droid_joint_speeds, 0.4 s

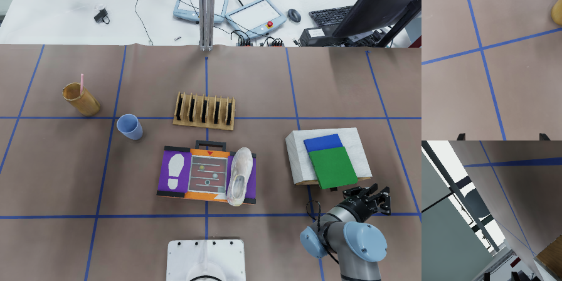R joints 2 -87 118 -157 61 -62, 270 -559 146, 48 -87 -15, 45 38 -81, 29. L joints -89 -79 -102 -98 -138 7, 437 797 240, 8 -4 -100, -26 -97 2, 88. Camera 191 -3 820, 35 -2 -94, -2 -100 2

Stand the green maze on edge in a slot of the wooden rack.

[-0.43, 0.15, -0.18, -0.64, -0.57, -0.16, 0.66, 0.00, 0.00, 0.00, 0.00, 0.00, 0.00, 0.00]
